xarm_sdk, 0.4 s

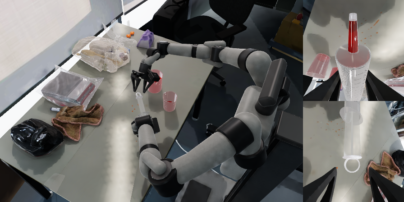R 518 -87 195, -7 67 -74, 54 65 54, 54. L 394 62 139, 22 -39 -89, 75 65 -10, 37. Camera 72 598 1168, 30 -53 -79, -88 -47 -1
right.set_servo_cartesian([518.1, -87.0, 194.8, 144.0, -24.3, 156.7])
right.set_gripper_position(513)
left.set_servo_cartesian([393.8, 61.8, 138.8, -173.3, 26.1, 134.0])
left.set_gripper_position(349)

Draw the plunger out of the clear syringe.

right.set_servo_cartesian([522.4, -122.8, 233.1, 144.0, -23.6, 156.8])
right.set_gripper_position(523)
left.set_servo_cartesian([420.9, -6.2, 116.5, -172.7, 23.5, 146.2])
left.set_gripper_position(0)
